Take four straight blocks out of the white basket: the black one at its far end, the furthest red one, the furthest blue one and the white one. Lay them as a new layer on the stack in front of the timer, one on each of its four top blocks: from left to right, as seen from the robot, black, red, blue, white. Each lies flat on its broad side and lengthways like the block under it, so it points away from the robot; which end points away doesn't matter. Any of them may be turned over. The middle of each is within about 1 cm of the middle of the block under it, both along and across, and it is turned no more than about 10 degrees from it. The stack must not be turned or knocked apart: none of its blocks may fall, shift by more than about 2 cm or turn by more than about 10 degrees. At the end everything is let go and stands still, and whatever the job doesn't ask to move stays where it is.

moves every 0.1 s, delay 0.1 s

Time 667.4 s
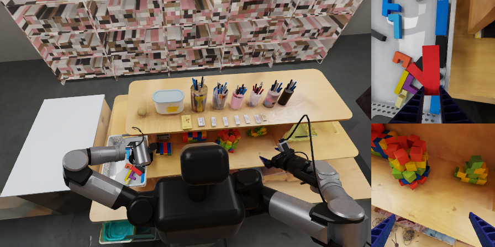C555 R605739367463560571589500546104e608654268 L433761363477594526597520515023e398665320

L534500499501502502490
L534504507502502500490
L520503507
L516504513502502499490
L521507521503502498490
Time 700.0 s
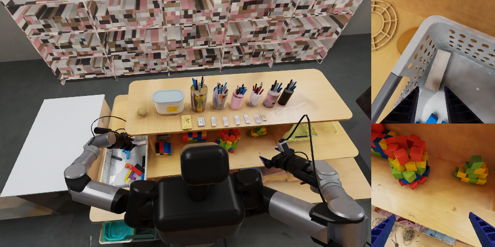C555 R605739367463560571589500546104e608654268 L414777406538581544556518419038e388693315

L504507502
L503506501
L502506500
L502505500
L502505500
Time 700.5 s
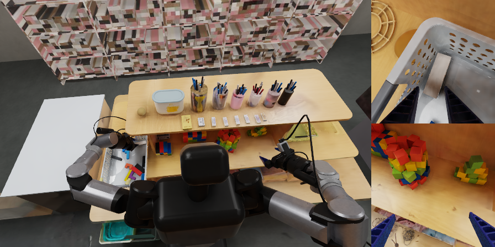C555 R605739367463560571589500546104e608654268 L416780407538581545556518419038e388694316

L502505500
L501504500e502497504
Le502496504
hold
hold
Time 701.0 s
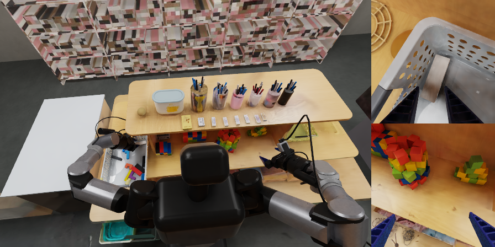C555 R605739367463560571589500546104e608654268 L417781407538581544556518419038e389694317

hold
L499505501
L499511503
L501510502
L501506500
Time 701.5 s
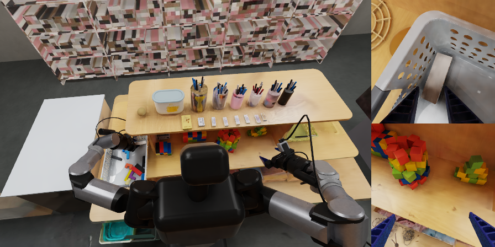C555 R605739367463560571589500546104e608654268 L416784408538581544556518419038e389696318

L502502495
L504501491
L505500488
L506501485e499487497
L504501490499501500461e500489500
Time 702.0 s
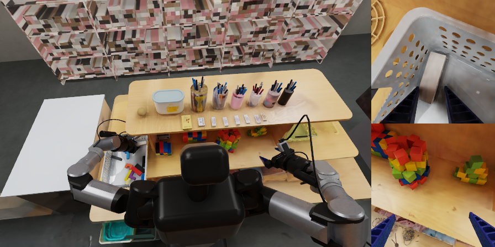C555 R605739367463560571589500546104e608654268 L418785404538581545557518420038e388695316

L502501496499501501461
L501501500499500500476
L501501499499500500476
L501500499500500500476
L501496499
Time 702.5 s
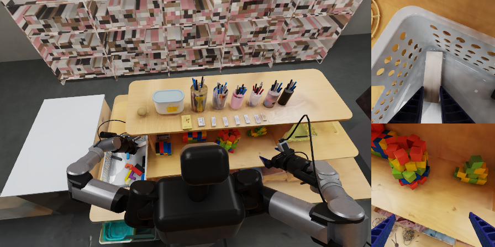C555 R605739367463560571589500546104e608654268 L419785403538582544556518419024e388692316

L500492499
L500484500
L501479501
L501485502
L501494501
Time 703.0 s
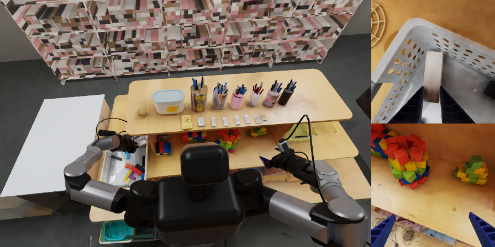C555 R605739367463560571589500546104e608654268 L418779403537582544556517419024e388689314

L501499500
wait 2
L499493492500498503490
L498487484501497505490
L500482476501496507490
L501480470501494509490
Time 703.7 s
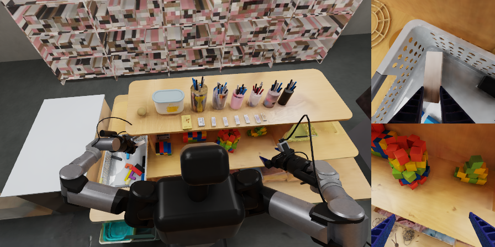C555 R605739367463560571589500546104e608654268 L417775398531583546559521422024e387684309

L505477468501493510490
L507477465500492511490
L511477467500491511490
L514477469500489511490
L519481474499488510490
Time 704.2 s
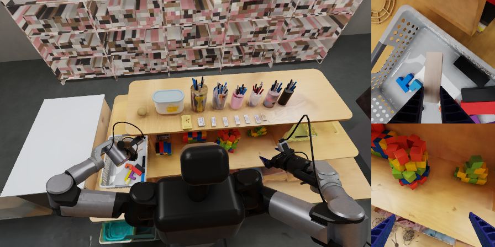C555 R605739367463560571589500546104e608654268 L419763382504587548567533434024e387675300

L523485480498487509490
L530490487497486506490
L534494493498485503490
L536497496500485501490
L537500497501485499490e532497552
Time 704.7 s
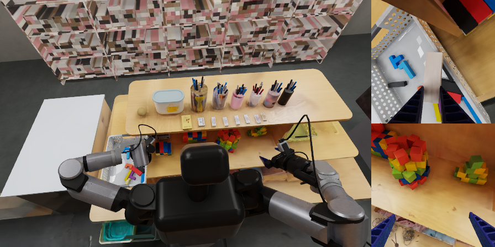C555 R605739367463560571589500546104e608654268 L432758373480589541580539455024e392678318

L525500499501490499490e525491531
L521501502502491499490
L529505503503487497490
L525504503503491497490
L524504506504490497490
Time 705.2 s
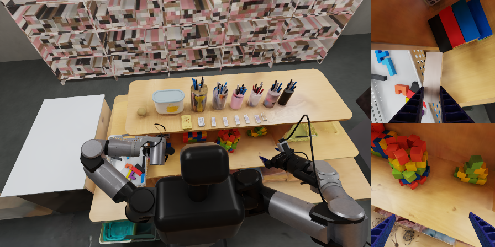C555 R605739367463560571589500546104e608654268 L447760374475588540590536475024e406679338

L529506510506487495490e533497524
L525505508504491496490e528493517
L522505511505491497490
L527508514507488495490
L520507510505492496490
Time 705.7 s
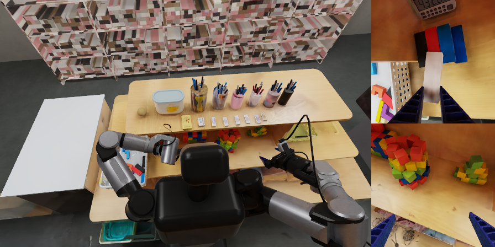C555 R605739367463560571589500546104e608654268 L461762379474586543595530498024e419679348

L517508510504492497490e522499509
L519510513505490496490e526498510
L515507512504493497490
L509508511503495498490
L508509511503495498490
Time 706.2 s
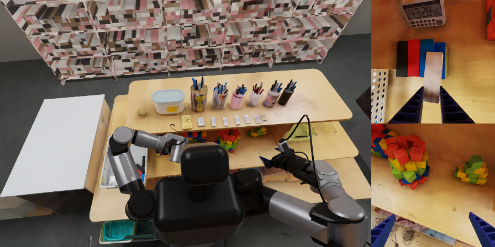C555 R605739367463560571589500546104e608654268 L470766386473584547596523515024e430681354

L506509508503496498490
L504506506502497499490
L500507504e504498501
L498506505e501497500
L497505504
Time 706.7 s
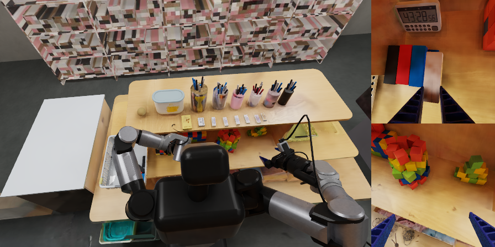C555 R605739367463560571589500546104e608654268 L472770389472583548596521520024e433683355

L498505503
L498505503
L498505503
L498505503
L498504502
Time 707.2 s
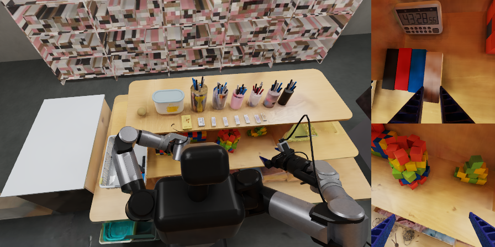C555 R605739367463560571589500546104e608654268 L471771391472583548596521520024e433684355

L499502501
hold
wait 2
L498503500500501500490
L497504500499502501490
L497504499
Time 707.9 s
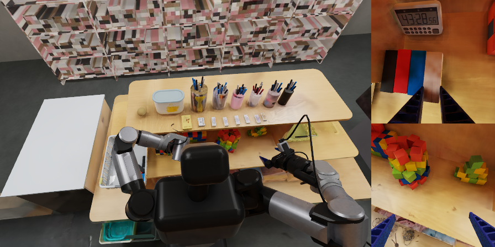C555 R605739367463560571589500546104e608654268 L470773392472583549596521519024e432684355

L498503500
L499502500500500500514
L500501500500500500510
L500500500500500500507
hold
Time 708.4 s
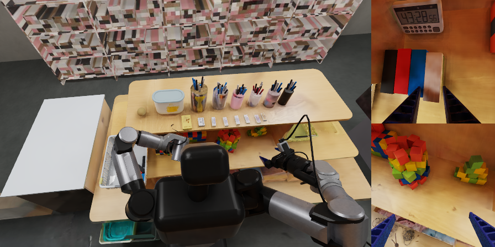C555 R605739367463560571589500546104e608654268 L470774391472583548596522518034e432685355

hold
hold
L501495497
L502490493
L504488488
L506490484
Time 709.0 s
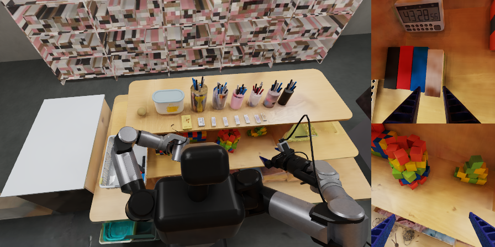C555 R605739367463560571589500546104e608654268 L470772389472583548596522519034e432683355

L505491480500500500521
L504492480500500500521
L503494484501501500511
L502496490
L501496492500501500525e504490499
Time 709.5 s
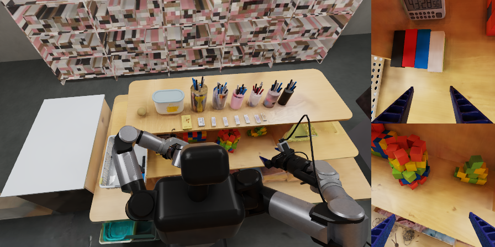C555 R605739367463560571589500546104e608654268 L472768380471583548596522519054e434681355

L501496492500500500525e505488498
L500497493500500500513
L500498493
L500498494
L500497495
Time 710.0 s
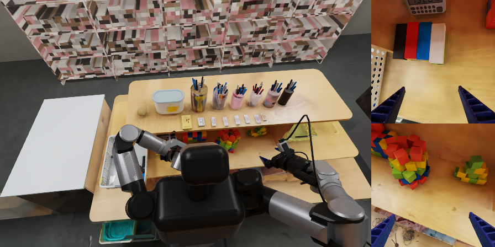C555 R605739367463560571589500546104e608654268 L472767376471583548596522519078e435678355

L501497495e504492499
L501497496e505491499
L500498497
L500499498
hold
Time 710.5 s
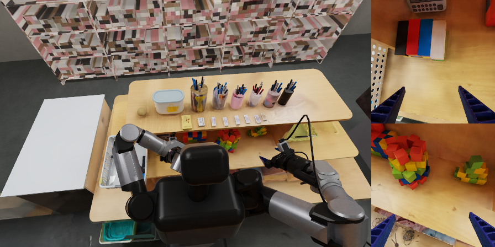C555 R605739367463560571589500546104e608654268 L472766375472583548596522519078e436676355

hold
hold
hold
hold
hold
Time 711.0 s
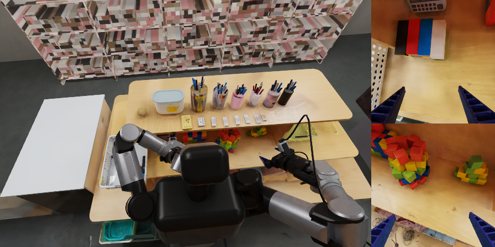C555 R605739367463560571589500546104e608654268 L472766374472583548596522519078e436676355

hold
hold
hold
hold
hold
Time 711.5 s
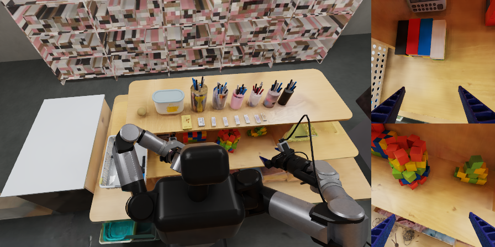C555 R605739367463560571589500546104e608654268 L472766374472583548596522519078e436676355

hold
hold
hold
hold
hold
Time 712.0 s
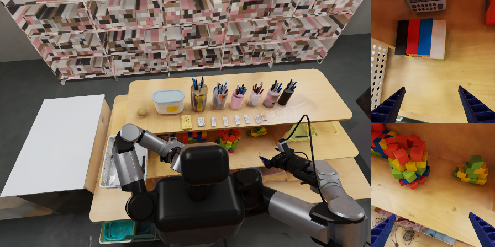C555 R605739367463560571589500546104e608654268 L472766374472583548596522519078e436676355

done
